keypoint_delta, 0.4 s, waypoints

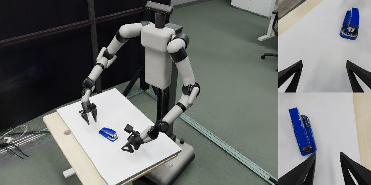R -295 1159 1366, 32 77 -56, -83 -5 -55, 45. L -76 1185 1197, -75 61 27, 35 2 94, 82. Base. Camera 1255, 0 56 83, 100 0 0

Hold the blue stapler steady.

R557508470533497558556504520 L444526557545489536499492572 B500500500
